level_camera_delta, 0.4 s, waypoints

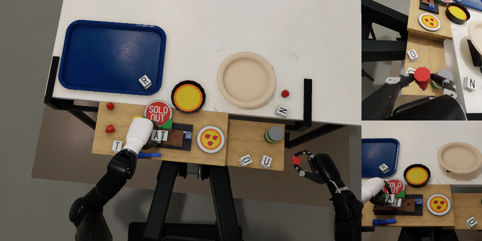R 394 1114 108, -69 68 24, 8 -27 96, 25, tips 0 101 182, 1 141 180, -8 100 123, -30 101 120, -51 110 120. L -91 1139 199, 49 87 1, 9 -7 99, 36, tips 12 103 185, 12 155 185, 14 106 127, 37 110 123, 59 116 121. Camera 1233, 0 98 22, 100 0 0

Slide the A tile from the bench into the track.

R500500500500500500484t500499500i500499500 L557518502499501499485i500500500
